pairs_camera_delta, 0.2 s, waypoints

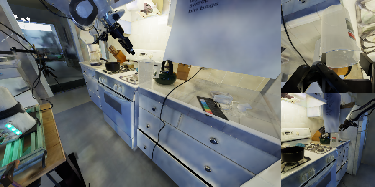R -59 -262 577, 52 58 63, -44 -45 78, 62. Camera 310, 2 -88 -48

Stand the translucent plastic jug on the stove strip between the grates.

position x=+37 y=-2 z=+2 rotation rx=+1.0 ry=+1.2 rz=-2.3 grip=+1
